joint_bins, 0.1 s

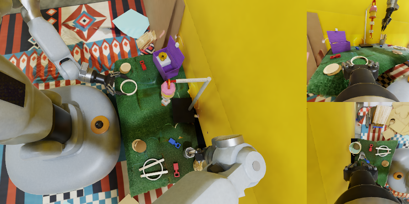R joints 32 54 -85 63 -150 17 68, 610 -229 167, 5 17 -98, -100 -4 -6, 18. L joints 64 -29 42 -106 -36 -28 -37, 369 165 9, 89 -34 -31, -36 -93 0, 88. Camera 422 -247 848, 7 34 -94, 98 -19 0

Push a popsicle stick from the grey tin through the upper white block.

124 131 128 124 128 126 126 43 128 128 128 128 128 128 128 198
